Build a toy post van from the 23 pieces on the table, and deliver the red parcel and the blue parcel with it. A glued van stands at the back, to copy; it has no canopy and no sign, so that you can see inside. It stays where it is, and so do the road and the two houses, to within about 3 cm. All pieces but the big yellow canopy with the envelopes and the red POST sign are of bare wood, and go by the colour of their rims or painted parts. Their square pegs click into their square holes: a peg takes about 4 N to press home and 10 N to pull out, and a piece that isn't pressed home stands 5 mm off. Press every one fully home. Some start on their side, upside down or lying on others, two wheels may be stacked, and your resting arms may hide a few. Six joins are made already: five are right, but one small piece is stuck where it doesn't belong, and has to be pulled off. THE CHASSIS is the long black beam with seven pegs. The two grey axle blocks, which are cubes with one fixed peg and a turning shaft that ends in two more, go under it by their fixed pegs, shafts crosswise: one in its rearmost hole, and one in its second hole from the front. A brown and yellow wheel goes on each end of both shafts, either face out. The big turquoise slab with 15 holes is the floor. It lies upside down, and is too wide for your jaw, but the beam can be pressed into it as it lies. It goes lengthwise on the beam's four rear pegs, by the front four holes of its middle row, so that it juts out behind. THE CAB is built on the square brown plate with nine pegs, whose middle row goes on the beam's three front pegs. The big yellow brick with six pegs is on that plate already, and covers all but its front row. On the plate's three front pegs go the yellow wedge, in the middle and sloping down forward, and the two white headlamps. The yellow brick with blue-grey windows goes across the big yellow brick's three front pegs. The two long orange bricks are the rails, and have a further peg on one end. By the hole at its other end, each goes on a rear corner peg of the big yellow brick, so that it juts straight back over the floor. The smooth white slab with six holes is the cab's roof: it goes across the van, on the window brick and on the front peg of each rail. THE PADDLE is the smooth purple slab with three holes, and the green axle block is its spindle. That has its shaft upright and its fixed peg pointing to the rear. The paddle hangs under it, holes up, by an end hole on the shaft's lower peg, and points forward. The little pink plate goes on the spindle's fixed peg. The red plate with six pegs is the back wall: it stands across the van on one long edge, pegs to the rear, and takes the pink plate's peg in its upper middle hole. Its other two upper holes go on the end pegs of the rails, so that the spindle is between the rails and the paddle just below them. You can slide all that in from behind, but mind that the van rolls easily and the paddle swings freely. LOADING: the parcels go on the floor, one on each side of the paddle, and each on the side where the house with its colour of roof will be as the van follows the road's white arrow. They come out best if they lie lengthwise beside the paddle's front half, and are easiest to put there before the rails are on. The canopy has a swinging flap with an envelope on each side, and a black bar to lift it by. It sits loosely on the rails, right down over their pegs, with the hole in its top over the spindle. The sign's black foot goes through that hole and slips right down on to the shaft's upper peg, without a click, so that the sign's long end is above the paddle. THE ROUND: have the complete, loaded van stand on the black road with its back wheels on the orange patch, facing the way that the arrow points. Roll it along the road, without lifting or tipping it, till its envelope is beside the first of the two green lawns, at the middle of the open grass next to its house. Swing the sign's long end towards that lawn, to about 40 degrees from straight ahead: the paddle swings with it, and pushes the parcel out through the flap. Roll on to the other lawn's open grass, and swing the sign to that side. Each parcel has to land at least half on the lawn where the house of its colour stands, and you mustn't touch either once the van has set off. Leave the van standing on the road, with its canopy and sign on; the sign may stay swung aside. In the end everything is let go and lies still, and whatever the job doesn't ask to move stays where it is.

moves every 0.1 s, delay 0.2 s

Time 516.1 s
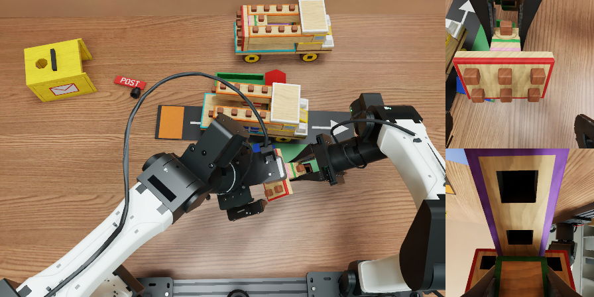C570 R532688304418555487521509403031 L516672297553584514519504402092

L509489512501494518500
L506491510502495513500
L505492509502495512500
L505492506501496513500
L506493506501496512500
